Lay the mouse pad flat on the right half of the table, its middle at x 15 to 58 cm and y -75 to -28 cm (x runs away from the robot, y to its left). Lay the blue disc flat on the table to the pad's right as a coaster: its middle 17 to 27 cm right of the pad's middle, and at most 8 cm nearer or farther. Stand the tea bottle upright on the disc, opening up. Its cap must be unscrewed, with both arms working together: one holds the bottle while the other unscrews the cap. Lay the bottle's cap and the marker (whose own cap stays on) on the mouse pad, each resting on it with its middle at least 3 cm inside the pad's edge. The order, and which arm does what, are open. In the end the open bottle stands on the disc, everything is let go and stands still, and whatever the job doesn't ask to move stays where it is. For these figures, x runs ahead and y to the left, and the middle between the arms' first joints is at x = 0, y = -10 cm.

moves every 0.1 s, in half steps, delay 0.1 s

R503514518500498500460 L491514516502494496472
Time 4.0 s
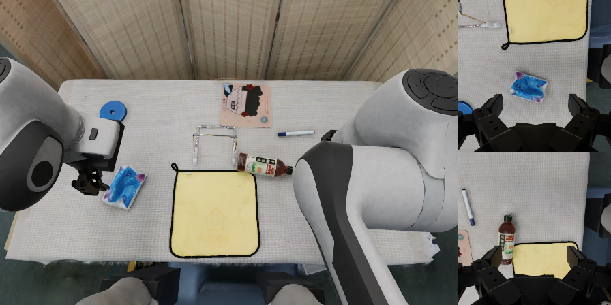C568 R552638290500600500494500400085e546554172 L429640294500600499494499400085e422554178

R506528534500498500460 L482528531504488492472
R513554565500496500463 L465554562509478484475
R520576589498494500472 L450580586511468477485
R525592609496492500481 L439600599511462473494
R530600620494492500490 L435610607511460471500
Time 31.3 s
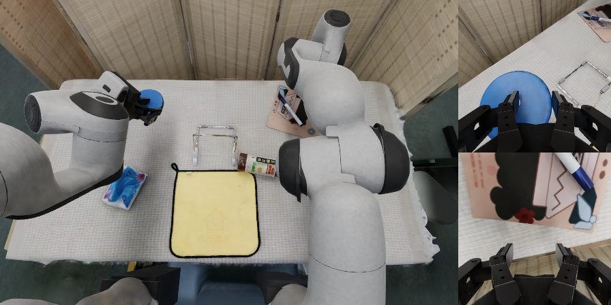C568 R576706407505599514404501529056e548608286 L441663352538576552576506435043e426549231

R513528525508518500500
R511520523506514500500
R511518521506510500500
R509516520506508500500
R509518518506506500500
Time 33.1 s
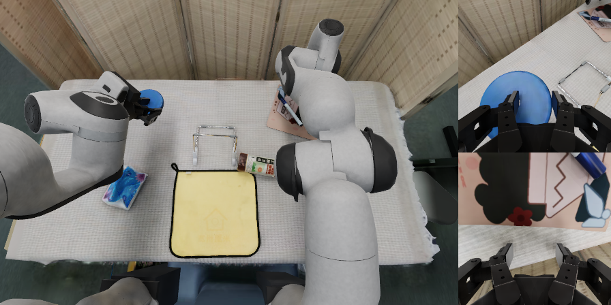C568 R577713409507599516407501536056e549615288 L441663352538576552576507435043e426549231

R506502508
R504502506
R502500506
R500502504
hold
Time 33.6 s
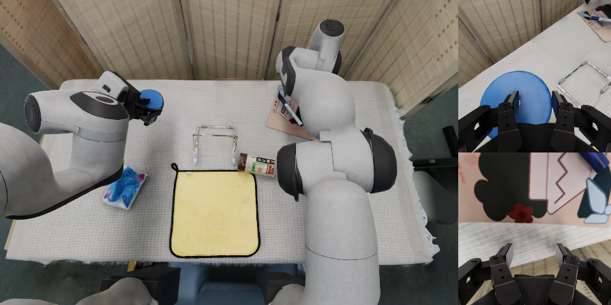C568 R578713409507598516407500536056e549616288 L441663352538576552576507435043e426549231

hold
R500506504
R500510506504502502500
R500514506
R498518506504500500500
R496520506
R496520506
R494516504
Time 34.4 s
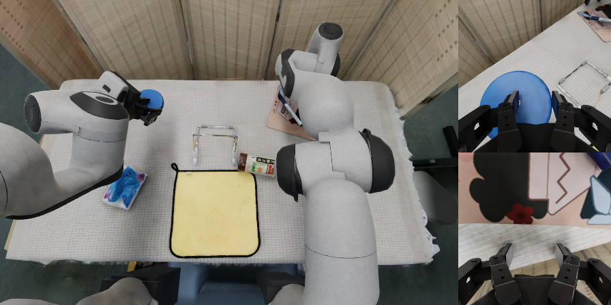C568 R578715410507598518407500536056e550617288 L441663352538576552576507435043e426549231

R494516500500500502500
R492516494498500504500
R489514487494500504500
R485514477490500506500
R482514467486500507500
R478514457482498509500
R474514449477498511500
R471514442473496513500
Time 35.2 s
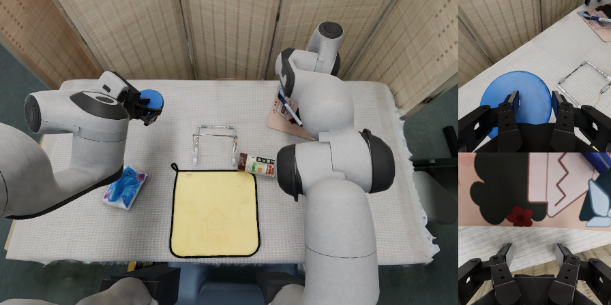C568 R577715408506599514407500537056e550617288 L441663352538576552576507435043e426549231

R469514438473496513500
R469516436475496511500
R469518436477494511500
R469514432480494509500
R468516426484494507500
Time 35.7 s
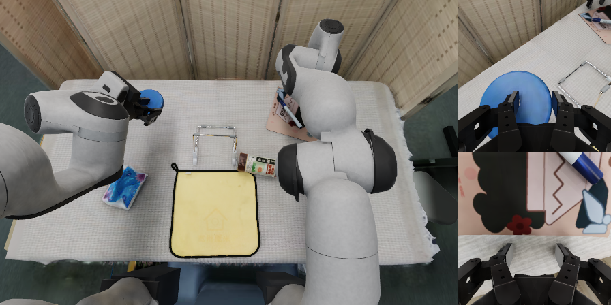C568 R575716403502600506407500537056e550615288 L441663352538576552576507435043e426549231

R466508420486494507500
R462508410486492505500e475414481
R459508398486492505500e469400476
R455508394486492505500
R457504400488492505500
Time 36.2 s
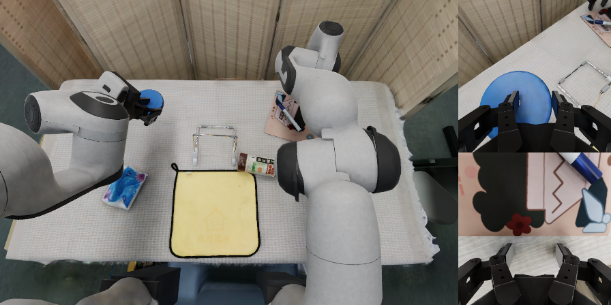C568 R572715398501600504407500536056e548610287 L441663352538576552576507435043e426549231

R461504406490492504500
R464500410492492504500
R466502414492492504500
R466500414492492504500
R468500416494492504500
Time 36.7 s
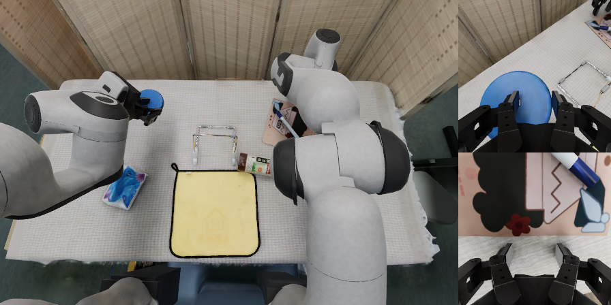C568 R569716390501600502406500535056e544601284 L441663352538576552576507435043e426549231

R468502418494492504500
R468502418494492504500
R468504418494492504500
R468500420494492502500
R470502426494492502500
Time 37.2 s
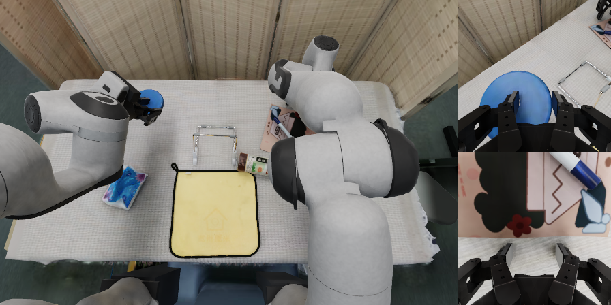C568 R567716383501600502406500533056e542594281 L441663352538576552576507435043e426549231

R471502433494492502500
R477502443496494502500
R482500451496494502500
R487500469496494502500
R493498484496494502500
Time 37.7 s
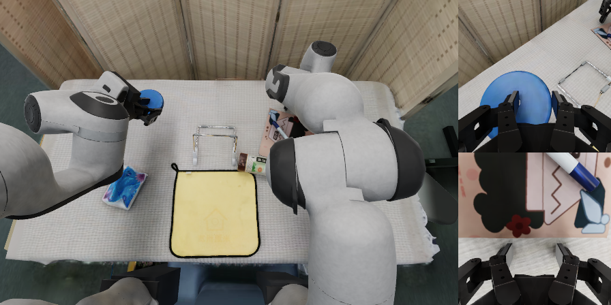C568 R565716379501600501406500533056e541591280 L441663352538576552576507435043e426549231

R493474488496494502500
R493448488496494502500
R489410475496494502500
R486378459494494502500
R481368429494494502500
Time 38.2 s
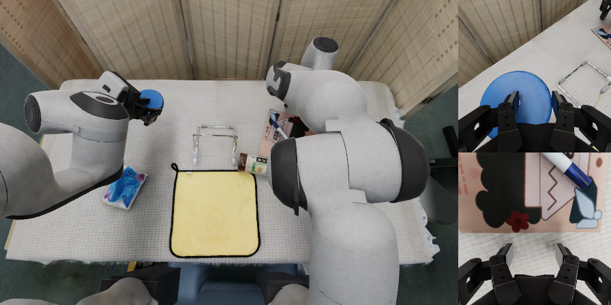C568 R564708380500600502405499533056e541587277 L441663352538576552576507435043e426549231

R473372401494494500500
R471398390494494500500
R471424390492496500500
R478454409492498500500
R487480429492498498500
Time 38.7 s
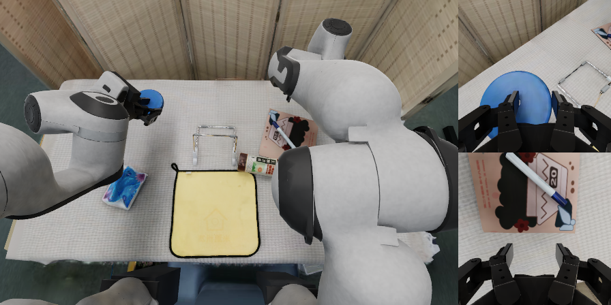C568 R561690372498600503405498531056e540574268 L441663352538576552576507435043e426549231

R495494446492498498500
R498500458494498498500
R500500500500500500500
R500500500
hold
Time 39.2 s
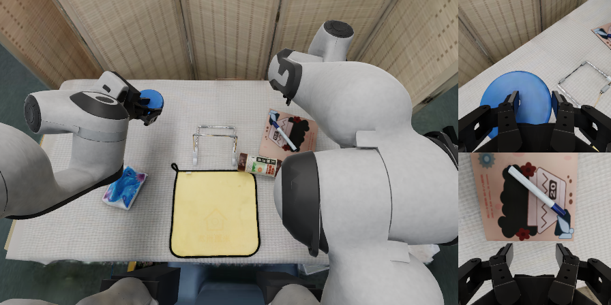C568 R560690369498600502405498531056e540571265 L441663352538576552576507435043e426549231

R498502496
R498504494
R496504494
R496504494
R496504494
R496504494
R496504494
R496504496
R498502496
R500500496
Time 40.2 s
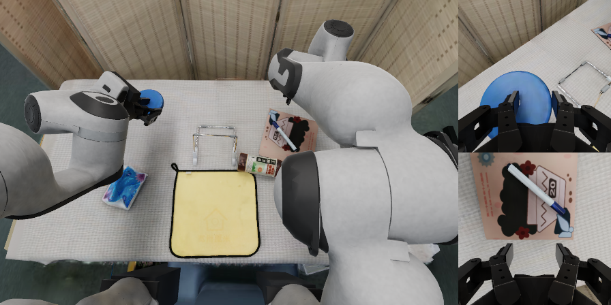C568 R560690369498600502405498531056e540571265 L441663352538576552576507435043e426549231

R500500496
R500500496
R500500496
R500498496
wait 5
R500498496
R500498496
R500496498
R500496498
R500496498
R500496498
R500496498
R516484491498500500495 L524500501500502500490
R531470482498500500495 L546500502500506500490
R562448467 L590500504500512500490
R587428450 L626502506500516500490
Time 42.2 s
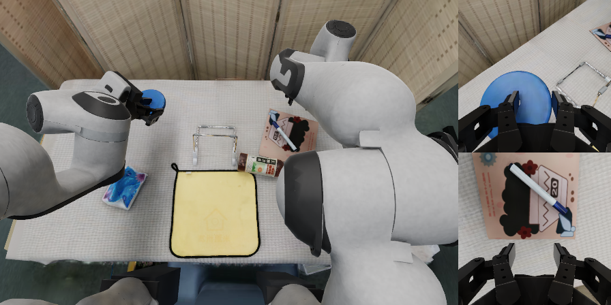C568 R563688369498600503405498532051e542569263 L445663352540576552574507433043e427549232

R603414437 L650504509500516500490
R610406429496496500500 L660508512500516502490
R608404427496494500500 L657510516498514504490
R604406427494494502500 L653510520498512504490
R600410427494494502500 L651510521498512504490
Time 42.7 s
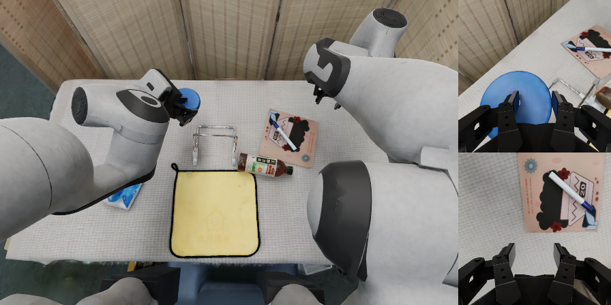C568 R585673360500600503406499533051e549562255 L475662352548575545563506423043e432550235

R602412429494494502500 L651512523500512506490
R602412431496494500500 L651512523500512506490
R602412431496494502500 L653512524500512506490
R601412433496494502500 L655512524500514506490
R601412433494494502500 L657512526500514504490
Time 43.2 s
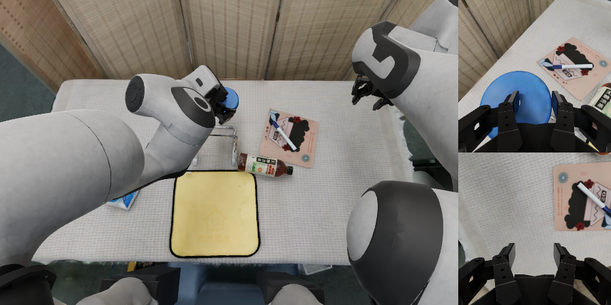C568 R605657349500600502406499533051e555556245 L504662352554575538553506415043e440554242

R603410437494494500500 L657512526500512504490
R605410441494494500500 L659514526502512504490
R599414447494494500500 L661518522502510504490
R595418451494496500500 L663522518502510502490
R572436463496496500500 L664528512502508502490
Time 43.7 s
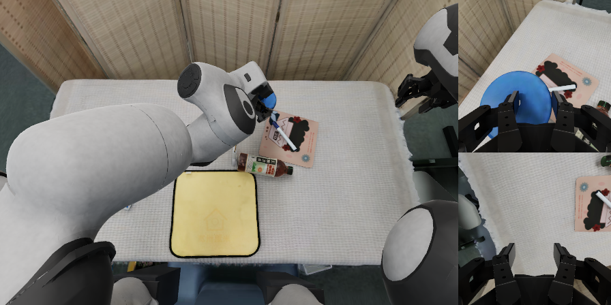C568 R625641337500600501405500533051e559553239 L533663353557576531541505409042e450561249

R551452474496494500500 L664534510502506502490
R527472487494494502500 L662542504502504502490
R510484494494494502500 L662548500504504502490
R504492498494494502500 L658554496
R504496500494494500500 L657560492506500502490
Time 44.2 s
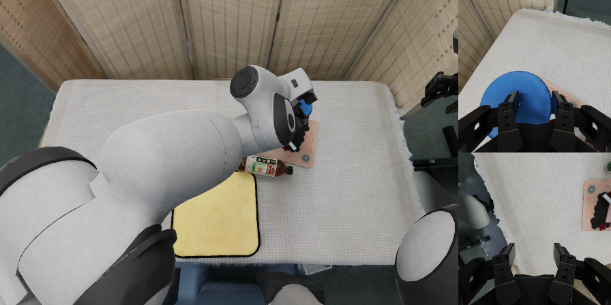C568 R631636334500600502405499532051e560553237 L561669349559577525534504406042e463571254

R504496500494496500500 L653566484
R504496500494496500500 L651570479506496500490
R504496500494496500500 L649574473506494500490
R504496500494496500500 L648576471506494498490
R504496500494496500500 L648578471506494498490
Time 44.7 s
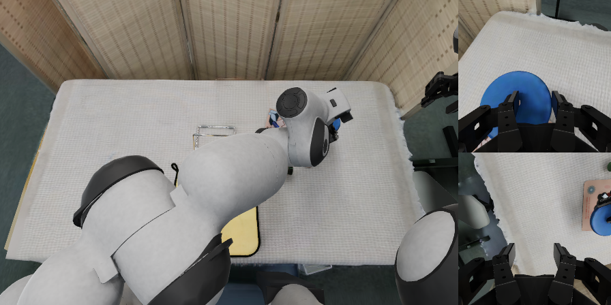C568 R631636334500600502405499532051e560553237 L586681341559578523532504405042e478586255

R504496500494496500500 L650578469508494498490
R504496502496496500500 L635578475508492498490
R506498502 L623580478508494498490
R504500502 L593584489506494496490
L564588499506496496490
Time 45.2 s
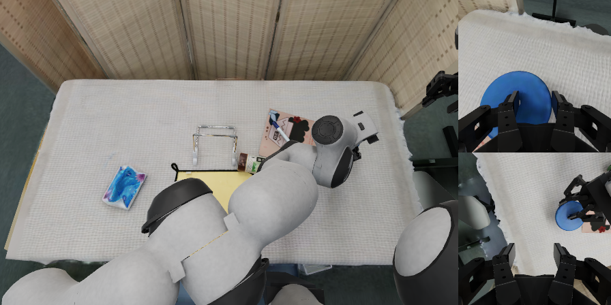C568 R631635334500600500405500531051e560553238 L607695333558578524533505406042e490604252

L540578510506496496490
L527566515506496498490
L523544513506496496490
L521530511506496496490
L520522507506496496490
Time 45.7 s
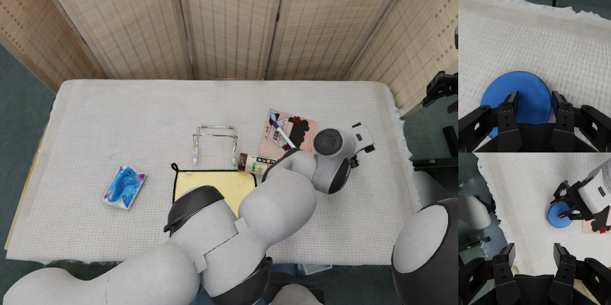C568 R631635334500600499405500530051e560553238 L609708333558578524532505406042e494617252

L518520505504496496490
L518514505504496496490
L516510503504496496490
L512510501504496496515
L510510498504496498515
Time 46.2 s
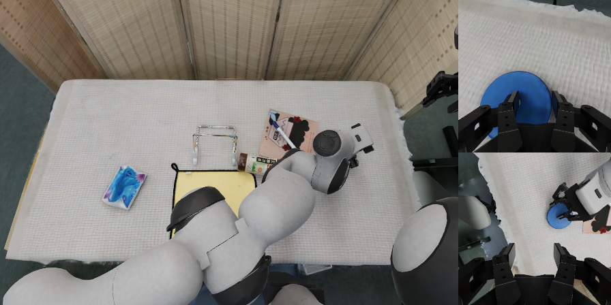C568 R631635334500600499405500530051e560553238 L610710334559577525532506406042e494621253

L510510498502496498515
L510508498502496498509
L512506499504496498500
L512504499504496498500
L512502499504496498500
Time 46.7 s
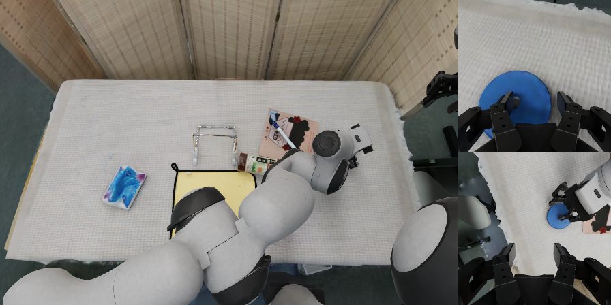C568 R631635334500600499405500530051e560553238 L610710334558577525533506406057e494621253

L512502499504496498500
L512502499504496498500
L510502498502496498500
L510504498502496498500
L510476498
L510450498
L494420496502498504528
L474398491501502512528
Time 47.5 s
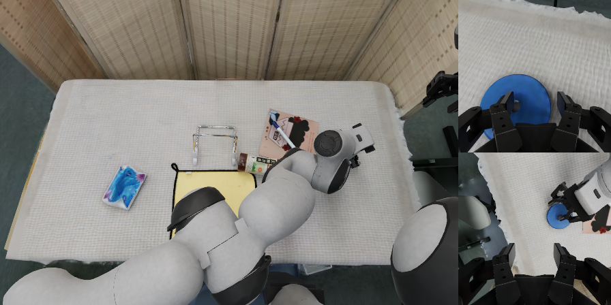C568 R631635334500600499405500530051e560553238 L612707335559576526533507406059e494618252

L439400479497506530525
L409408468492510544516
L386420460489512552507
L372426456491512556500
L366436453491512556500
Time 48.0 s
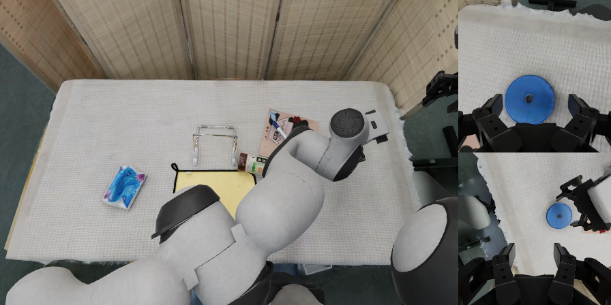C568 R631635334500600499405500531051e560553238 L602690335544587521522512403085e491603249

L366442449491512556500
L370452450491512554500
L372458452491512554500
L376468454493512554500
L378476456493512554500
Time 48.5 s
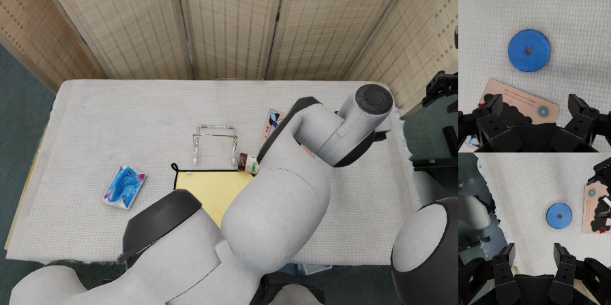C568 R631635334500600499405500530051e560553238 L581681330514598514507513401085e487589244

L382486458493512552500
L384494460493514552500
L384504462495516552500
L386512464495518552500
L386518464495520552500
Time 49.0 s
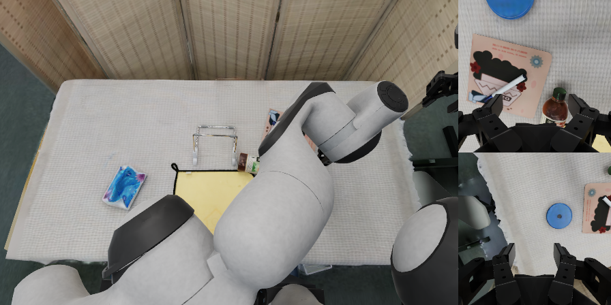C568 R631635334500600499405500530051e560553238 L562681325483598510495510401085e486585241

L386520466493520552500
L389522469494520550500
L393522473496518550500
L413518478496516540500
L433516483498514534500
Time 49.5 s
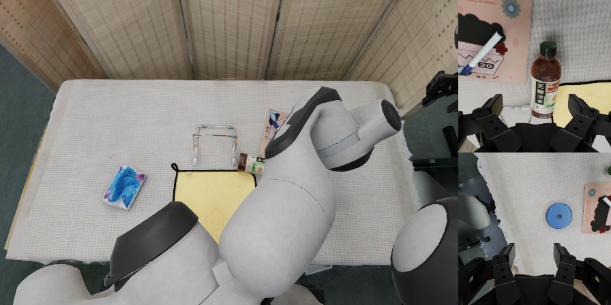C568 R631635334500600499405500530051e560553238 L543685320456589509483502402085e487585239

L459508488499510522500
L474500493501506514500
L484496495502504508500
L488494497502504506500
L488494497502504504500
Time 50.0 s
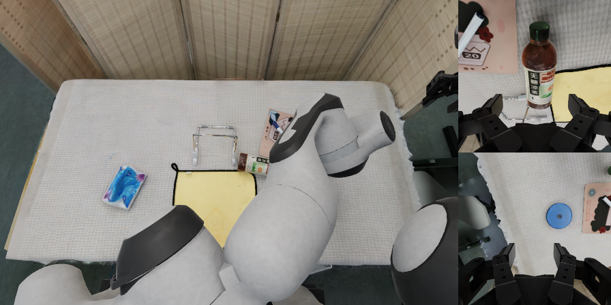C568 R631635334500600499405500530051e560553238 L539687319450586511480500402085e488586238

L488496495502504504500
L490496496
L490496496
L490496496
L490496496
L490496496
L490496496
L490496496
L492496496
L494496496
L496496496
L498496498
L498494500
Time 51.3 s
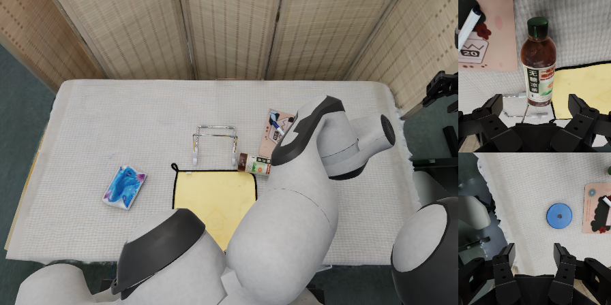C568 R631635334500600499405500530051e560553238 L538687319448585512478500402085e489586238

L498494500
L498494500
L498494498
L500496498
L500496498
L500496498
L500496498
L488518497498498500500
L476540497498496500500
L464566498498494498500
L460584502500492496500
L462590504500492496500
L464588504502490496500
L472582505502490494500
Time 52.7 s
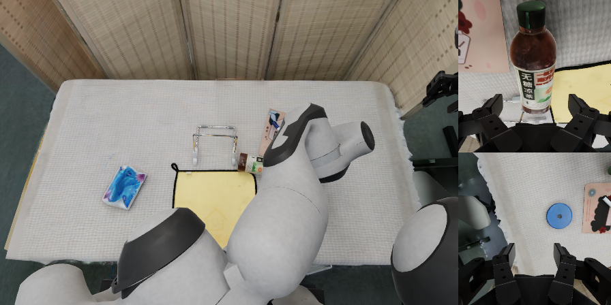C568 R631635334500600499405500530051e560553238 L529698319446584510479498402085e489587238

L478576505502492494500
L486564505502492494500
L490554506502492494500
L494548506502492492500
L496544506502492492500
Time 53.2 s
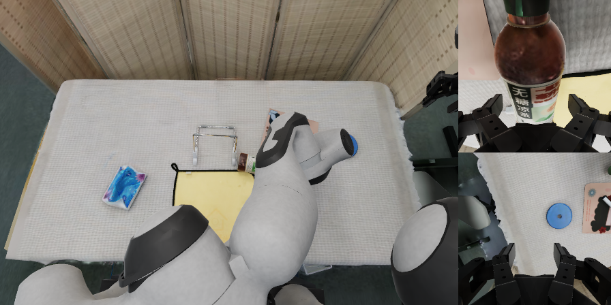C568 R631635334500600499405500530051e560553238 L524707319446583510480498402085e490588239

L502536504502492492500
L506528502502492494500
L510522502502492494460
L512518503502492494460
L512518503502492494460
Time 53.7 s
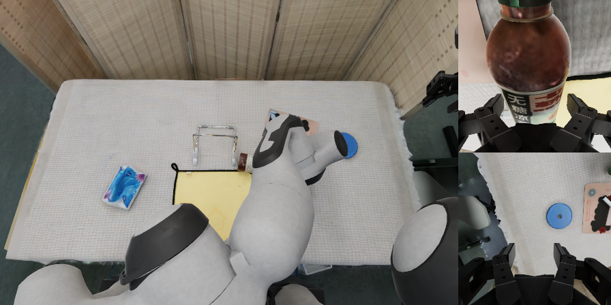C568 R631635334500600499405500530051e560553238 L522709319446584510480498402072e490589240

L512518503502492494460
L512518503502492494460
L512518503502494494460
L512518503502494494460
L512518503502494494460
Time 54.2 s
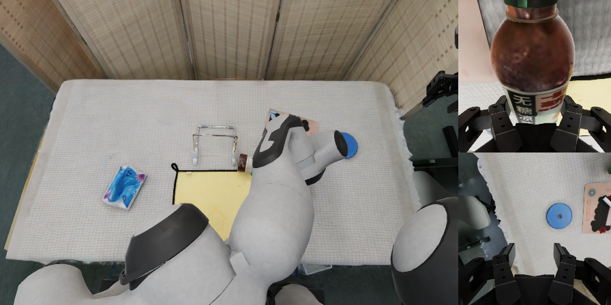C568 R631635334500600499405500530051e560553238 L522709319446584510481499402058e490589240

L512518503500494494490
L512518503500494494490
L512518503500494494490
L512518503500494494490
L516494503500494494490
L518470501500494494490
L522444501500496494490
L526416499
L532392498
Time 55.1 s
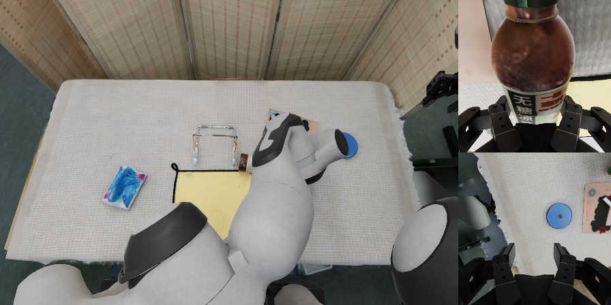C568 R631635334500600499405500530051e560553238 L524708320448585510481500402058e489588240

L534378496
L550370496
L566370497
L568388499
L564406501
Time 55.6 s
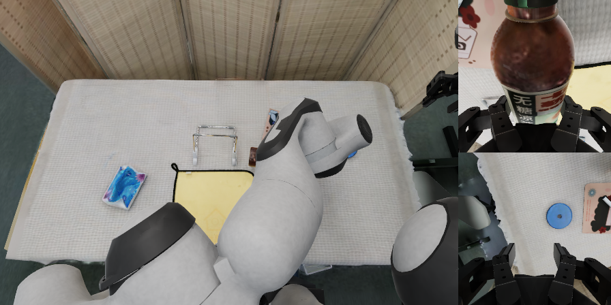C568 R631635334500600499405500530051e560553238 L534690319450586509483500401058e487584239

L542436502
L522462505500500506490
L508480506500498506490
L500486508500498506490
L500486506500498506490
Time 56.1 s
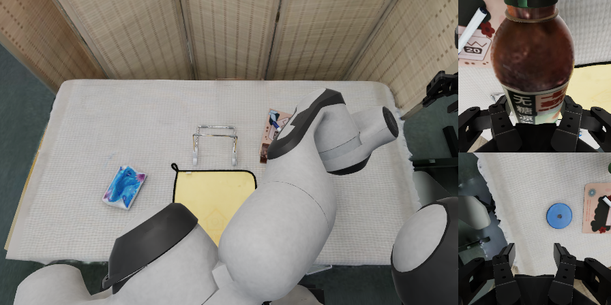C568 R631635334500600499405500530051e560553238 L539684319450586509483500402058e487584239

L502482506
L502478504
L504476504
L502476504
L502476502
L502478502
L502478502
L502478502
L502478502
L502478502
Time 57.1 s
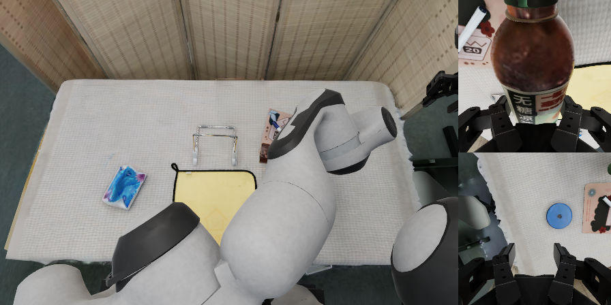C568 R631635334500600499405500530051e560553238 L538684319449586509483500401058e487585239

L502480504
L502486504
L500494504
hold
hold
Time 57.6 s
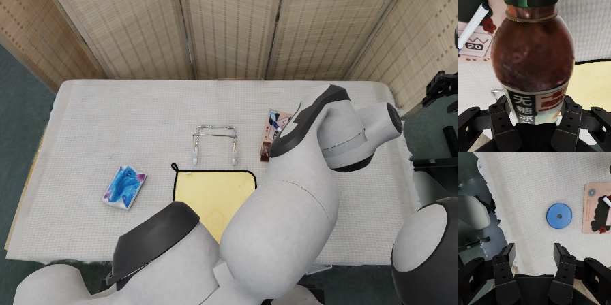C568 R631635334500600499405500530051e560553238 L539681320448585508484500401058e487585240

hold
hold
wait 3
L512496505502498492490
L524494507505494482490
L543490512508490468490
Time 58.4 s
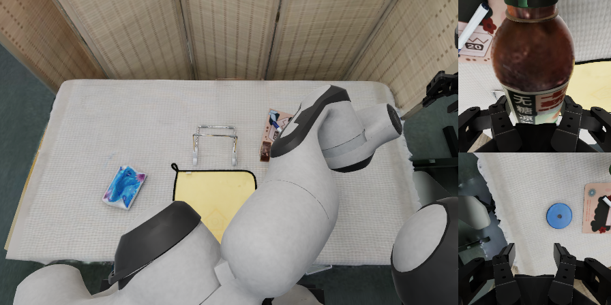C568 R631635334500600499405500530051e560553238 L539682320448585509484501401058e487585240

L561488515508484456490
L569484513509480446490
L572482510509478442490
L570482507509476440490
L568482503507476440490
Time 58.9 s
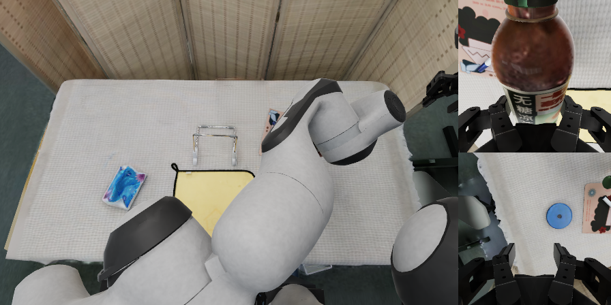C568 R631635334500600499405500530051e560553238 L552679326472595513493512401058e485583241

L566484501507476440490
L566486501507476440490
L568488503509476442490
L568490503509476442490
L570492505509476440490
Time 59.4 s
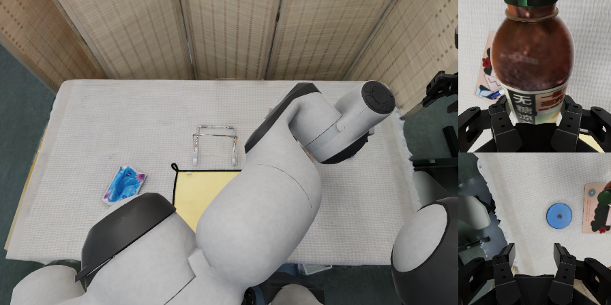C568 R631635334500600499405500530051e560553238 L566678330502598518510518402058e482579242

L570494509509476440490
L570494511509476440490
L569496515509476442490
L571498520509474442490
L575504526511474442490
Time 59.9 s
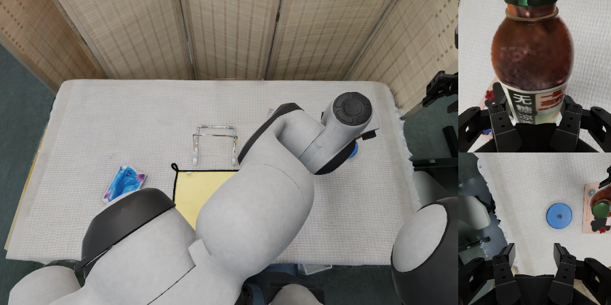C568 R631635334500600499405500530051e560553238 L581677332533591525526517405058e482580244

L577510530513474443490
L576516534513474443490
L578516538513474445490
L582514544515476445490
L582518548517476445490
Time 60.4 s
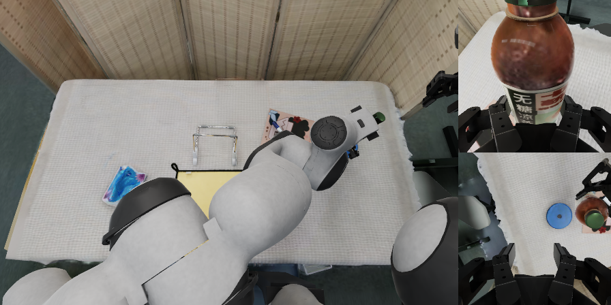C568 R631635334500600499405500530051e560553238 L596680334556575535544509411058e484589250

L582522550517476445490
L564540547514480457490
L546556542512482467490
R478512505 L526562535511486479490
R453522512 L515558527511490485490
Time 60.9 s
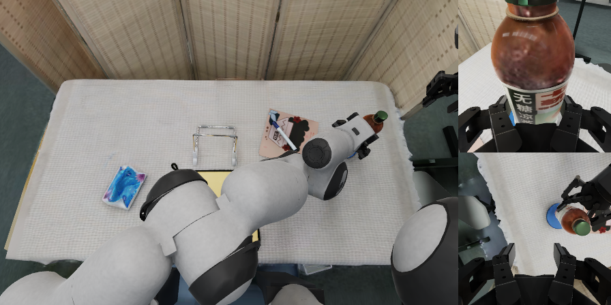C568 R631635334500600499405500530051e560553238 L607688339568559543553501415058e487606258

R417540520 L509546518510494491490
R390552529 L505534514510496493490
R380566530 L503520512510496494490
R381576526 L502512510510496494490
R421578512500502494500 L502508506510496494490
